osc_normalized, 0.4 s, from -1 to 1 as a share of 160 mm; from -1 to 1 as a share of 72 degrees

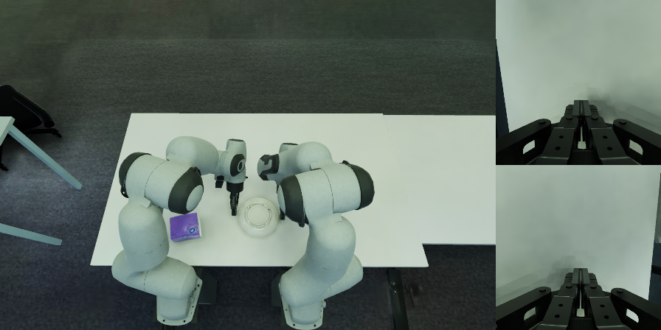R 281 -177 26, -67 3 -74, -74 3 67, 1. L 294 39 26, -67 3 -74, 74 -3 -67, 1. Camera -88 -39 1172, 48 2 -88, 3 -100 0

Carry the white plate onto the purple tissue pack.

[0.003, 0.004, -0.041, 0.000, 0.000, 0.000, 1.00, -0.004, -0.008, -0.038, 0.000, 0.000, 0.000, 1.00]
